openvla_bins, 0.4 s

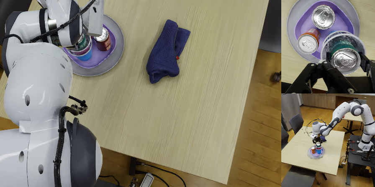R -212 -185 1113, 0 23 97, 0 97 -23, 58. Camera 1222, 0 -23 -97

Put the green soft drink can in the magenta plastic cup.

128 125 98 129 128 128 254
